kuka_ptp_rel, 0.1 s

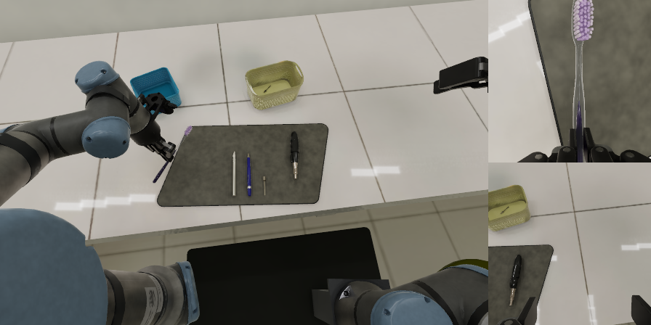R joints -73 -54 -112 -78 82 15, 371 -361 418, 46 0 -89, 1 -100 0, 87. L joints -73 -91 -128 -60 81 43, 409 237 76, -9 -20 -98, -42 -88 22, 10. Camera 74 -1 748, 43 1 -90, 1 -100 -1

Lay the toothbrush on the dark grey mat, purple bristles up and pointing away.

L: PTP_REL {A1 -1.36, A2 -1.30, A3 -1.43, A4 3.69, A5 -0.51, A6 -5.31}
L: GRIP(0.0)
